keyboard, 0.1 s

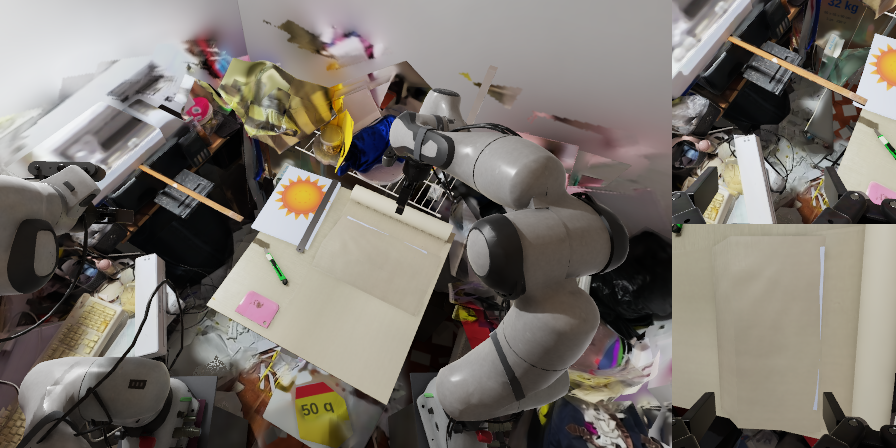R 223 902 629, -15 95 -27, 43 31 85, 88. L -493 716 453, -1 88 48, 100 2 0, 88. Camera 1116, 2 85 53, 100 -2 0

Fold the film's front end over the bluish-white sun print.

esc
